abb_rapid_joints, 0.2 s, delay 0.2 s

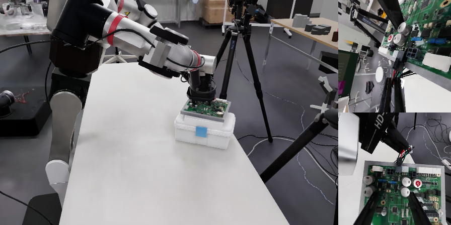R joints -79 -44 79 -80 105 -42 84, 436 -37 169, 21 37 -90, 89 -46 2, 60. L joints -72 41 -90 -60 -139 12 -64, 507 65 153, 53 -65 -54, -70 3 -72, 3. Camera 124 -1061 749, 14 85 -51, 99 -16 0
T_ROB_R: MoveAbsJ [-79.5,-44.1,79.2,-80.0,105.5,-41.8,84.4], vmax, fine, tool0;
T_ROB_R: g_MoveTo 60.4;
T_ROB_L: MoveAbsJ [-71.7,40.7,-90.1,-59.9,-138.7,12.1,-63.5], vmax, fine, tool0;
T_ROB_L: g_MoveTo 3.1;

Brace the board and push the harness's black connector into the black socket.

T_ROB_R: MoveAbsJ [-78.9,-42.6,78.8,-80.0,105.1,-41.4,83.8], vmax, fine, tool0;
T_ROB_R: g_MoveTo 59.1;
T_ROB_L: MoveAbsJ [-71.4,40.8,-89.4,-60.3,-138.7,11.5,-63.1], vmax, fine, tool0;
T_ROB_L: g_MoveTo 0.0;
